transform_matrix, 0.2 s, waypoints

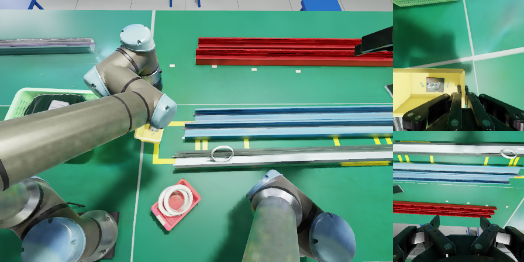R 375 -387 440, 50 -2 -87, -2 100 -4, 88. L 448 135 89, -1 0 -100, 99 -17 -1, 8. Camera 71 2 747, 38 -2 -93, -2 -100 2
right matrix: -0.866 -0.023 0.500 0.375 -0.038 0.999 -0.021 -0.387 -0.499 -0.037 -0.866 0.440; gripper: 0.088
left matrix: 0.171 0.985 -0.008 0.448 0.985 -0.171 0.005 0.135 0.003 -0.009 -1.000 0.089; gripper: 0.008

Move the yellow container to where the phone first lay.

left matrix: 0.170 0.985 -0.007 0.400 0.985 -0.170 0.004 0.235 0.002 -0.008 -1.000 0.076; gripper: 0.000
